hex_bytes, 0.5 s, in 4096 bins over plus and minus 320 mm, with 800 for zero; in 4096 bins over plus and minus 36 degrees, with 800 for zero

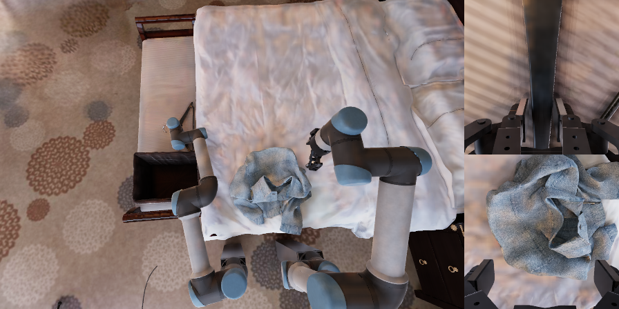R 296 756 230, -1 100 -1, -14 -1 -99, 85. L -346 1429 524, 5 99 -9, 86 0 50, 22. Camera 1286, 0 96 29, 100 0 0

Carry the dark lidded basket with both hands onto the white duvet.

8008008008008008000037F87FF7C58157E57FC7B3
